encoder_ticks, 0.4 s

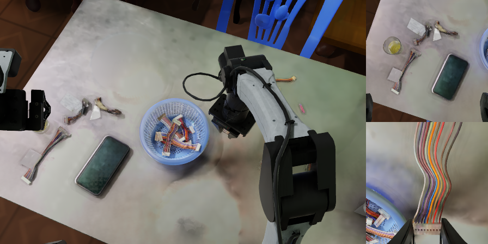R joints 13 112 88 -70 -5 46, 337 -139 90, -9 7 -99, -56 -83 0, 26. L joints 13 76 98 -85 7 12, 268 273 318, 46 -1 -89, 0 -100 2, 98. Camera 0 -42 872, 42 2 -91, 4 -100 0
2193,3322,3048,1248,1993,2577,26,2201,2913,3160,1081,2127,2180,98

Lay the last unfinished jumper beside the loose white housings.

2094,3312,2981,1298,2027,2369,18,2201,2913,3160,1081,2127,2180,98
